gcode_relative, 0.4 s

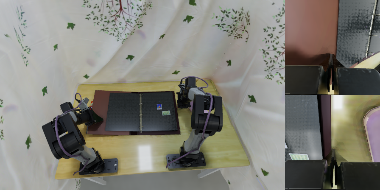R 318 -254 22, 36 15 -92, -5 -98 -17, 0. L 264 238 44, 54 -55 -64, -3 -77 64, 0. Camera -169 -17 908, 56 -1 -83, -6 -100 -3

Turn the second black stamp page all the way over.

T1 G91 G1 X0.0 Y0.0 Z0.0 A0.2 B0.1 C0.0 S0.0
T2 G91 G1 X-0.2 Y-0.5 Z0.5
